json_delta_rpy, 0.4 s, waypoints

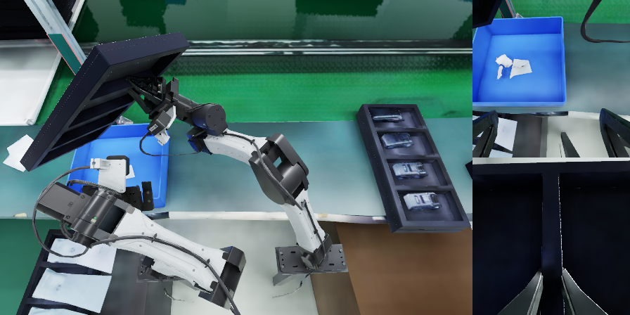R 299 236 452, -7 70 71, -2 -71 70, 16. L 148 284 257, 71 6 -70, 5 -100 -4, 98. Camera -127 36 859, 50 -3 -86, -5 -100 1

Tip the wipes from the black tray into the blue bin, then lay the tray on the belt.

{"right": {"position": {"x": 22.3, "y": -36.9, "z": -34.7}, "rotation": {"roll": 1.4, "pitch": 23.0, "yaw": -8.2}, "grip": 0.00}, "left": {"position": {"x": -0.3, "y": 0.6, "z": 0.2}, "rotation": {"roll": -0.1, "pitch": 0.7, "yaw": 0.0}}}
